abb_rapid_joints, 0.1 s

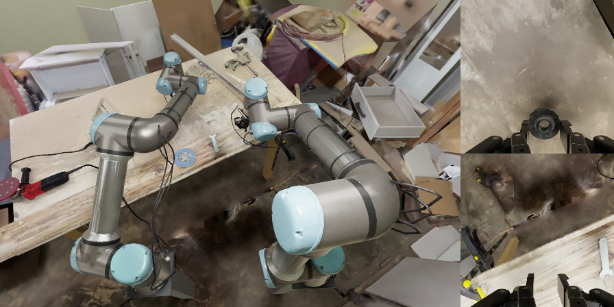R joints 98 -87 110 -127 -92 8, 522 -109 205, 25 0 -97, 0 100 0, 32. L joints 76 -34 49 -111 -89 -9, 864 223 39, 10 -1 -100, 10 100 0, 40. Camera -143 -10 1034, 55 -1 -84, -4 -100 -2
T_ROB_R: MoveAbsJ [98.1,-87.3,110.1,-127.3,-92.3,7.7], vmax, fine, tool0;
T_ROB_R: g_MoveTo 31.8;
T_ROB_L: MoveAbsJ [75.6,-33.5,48.9,-111.1,-89.3,-8.8], vmax, fine, tool0;
T_ROB_L: g_MoveTo 40.0;

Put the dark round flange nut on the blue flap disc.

T_ROB_R: g_MoveTo 32.0;
T_ROB_L: MoveAbsJ [74.2,-44.1,62.9,-114.8,-89.2,-10.1], vmax, fine, tool0;
T_ROB_L: g_MoveTo 0.1;
